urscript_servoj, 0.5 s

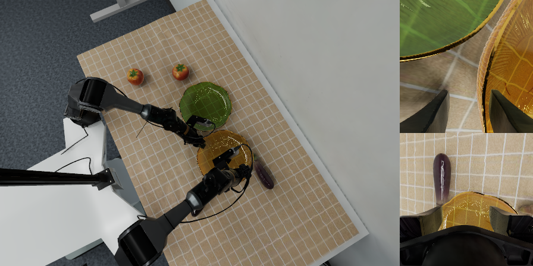R joints 10 108 -81 -17 45 -72, 450 -266 122, 41 -16 -90, -91 -7 -40, 71. L joints -38 125 -84 -33 21 -43, 389 -65 29, 30 -48 -82, 44 -69 57, 36. Camera 312 -214 942, 11 21 -97, 88 -47 0
servoj([0.1781, 1.8885, -1.4086, -0.3025, 0.7848, -1.2616]) # right
rq_move(76) # right
servoj([-0.6549, 2.1811, -1.4583, -0.5746, 0.3711, -0.7592]) # left
rq_move(165) # left

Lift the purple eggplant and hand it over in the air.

servoj([0.1638, 1.9081, -1.4314, -0.2829, 0.7664, -1.2841]) # right
rq_move(75) # right
rq_move(164) # left
